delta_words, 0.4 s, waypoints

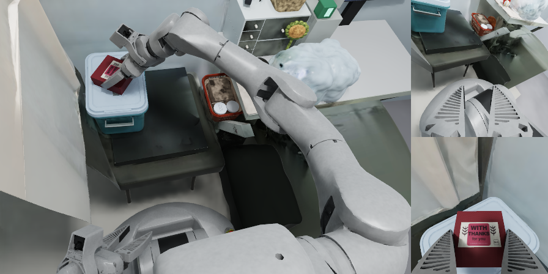R -193 782 620, -57 79 23, 37 0 93, 111. L -70 806 121, 47 69 55, 88 -38 -28, 62. Camera 982, 12 88 46, 99 -14 0

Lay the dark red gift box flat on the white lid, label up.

R tipaway 0 open 9 L right 1 down 1 close 1
